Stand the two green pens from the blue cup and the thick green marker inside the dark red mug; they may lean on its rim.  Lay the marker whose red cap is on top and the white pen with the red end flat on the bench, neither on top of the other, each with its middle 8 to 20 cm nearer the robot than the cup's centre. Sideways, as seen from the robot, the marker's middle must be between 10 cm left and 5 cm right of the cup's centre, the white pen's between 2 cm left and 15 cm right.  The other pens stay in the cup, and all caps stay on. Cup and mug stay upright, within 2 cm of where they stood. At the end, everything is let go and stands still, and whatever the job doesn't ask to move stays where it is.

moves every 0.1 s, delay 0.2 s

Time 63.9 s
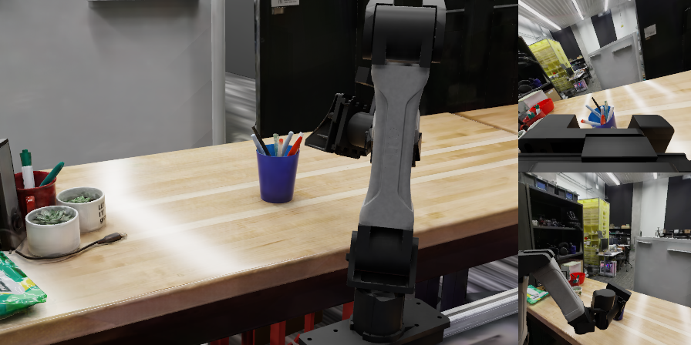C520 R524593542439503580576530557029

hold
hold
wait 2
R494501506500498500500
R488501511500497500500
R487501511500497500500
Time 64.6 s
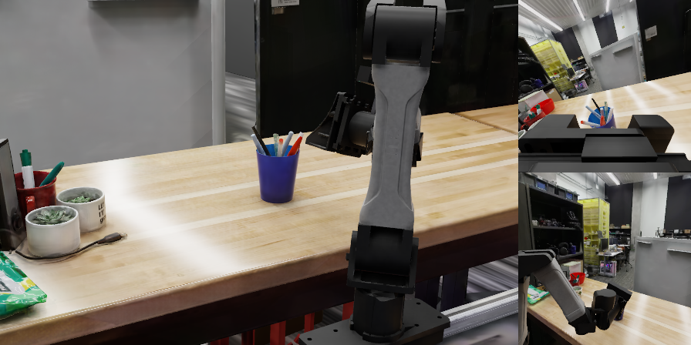C520 R524593543439503579576530558029

R484501509500496500500
R484502507500496500500
R485503508499496500500
R486503506499497500500
R487503505499497500500
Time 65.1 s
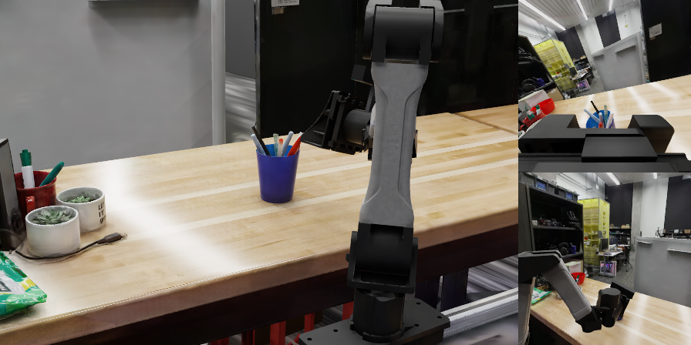C520 R521593547436502577574530561029

R487505504499497500500
R488506504498497500500
R487506504498497500500
R488504502
R490504500
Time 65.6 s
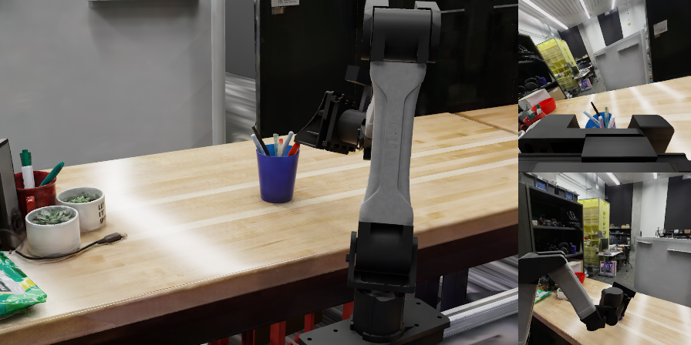C520 R518594550434503575572530563029

R492504499
R494504499
R494503499
R495503499
R497503499
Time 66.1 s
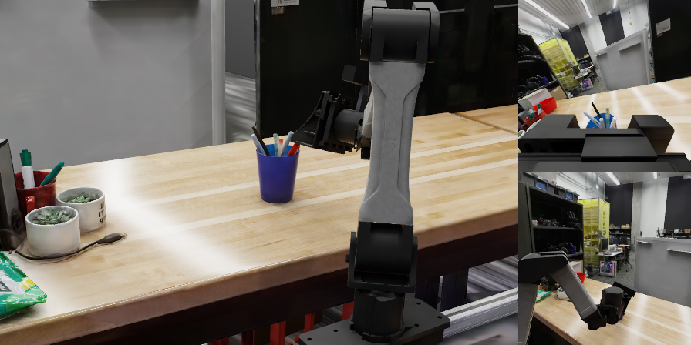C520 R517594550433503574571530564029

R499503500
R500503500
R500503500
R500502500
R501502500
R500502500
hold
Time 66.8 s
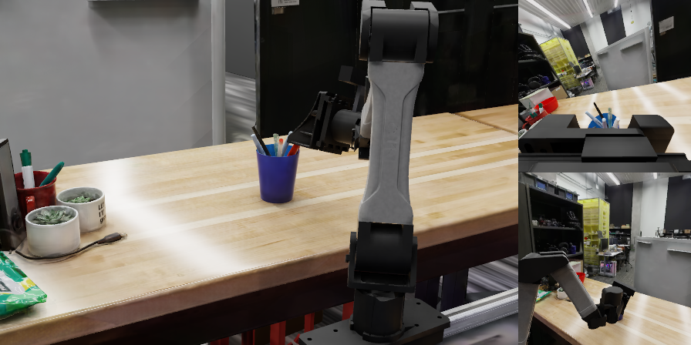C520 R516595549432503573570530564029

hold
hold
hold
R500500500500500500470
R501500500500500500470
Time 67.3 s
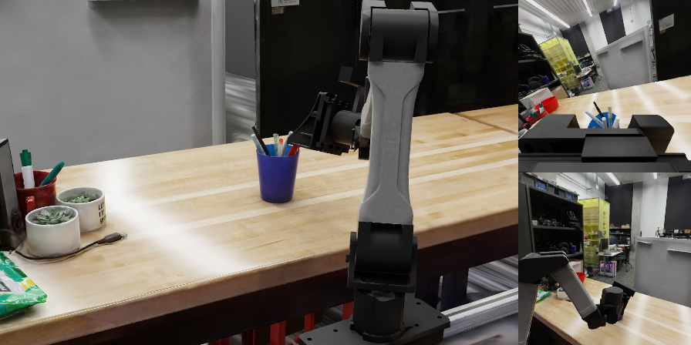C520 R516595549432504573570531564029

R500500500500500500485
R501500500500500500493
R501500500500500500493
R500500500500500500493
R505487498503501500493
R509474496505502500493
R516458492508503499493
R521443487511504498493
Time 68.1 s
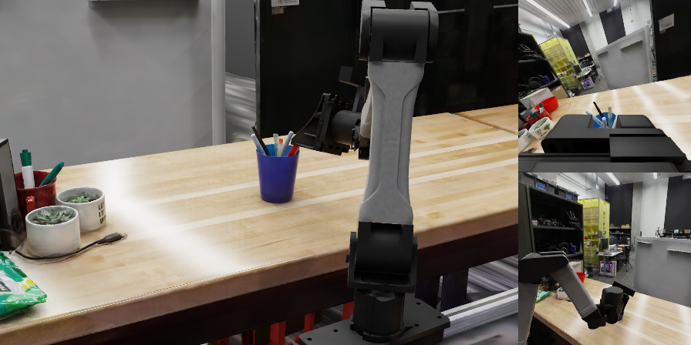C520 R516595549432504573570531564007

R526433482514505498493
R525435477513505497493
R521442474509501496493
R518449472504499494493
R509471477500494488493
